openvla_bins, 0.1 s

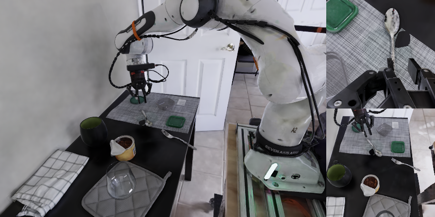R -109 -38 957, 18 98 -1, -95 17 -27, 26. Camera 559, -4 -84 -54

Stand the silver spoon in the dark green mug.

129 128 128 127 128 127 76
